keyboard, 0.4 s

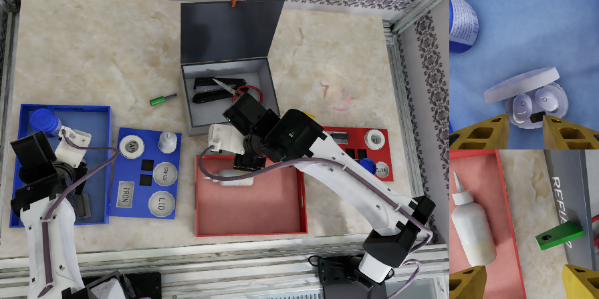R 182 726 170, -7 99 15, 11 -14 98, 56. L -220 806 126, -11 92 37, 95 21 -25, 23. Camera 860, 18 96 22, 98 -19 0

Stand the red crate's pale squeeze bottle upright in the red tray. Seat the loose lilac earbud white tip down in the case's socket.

R> a6 f20 s38 q3 l6 L> x1
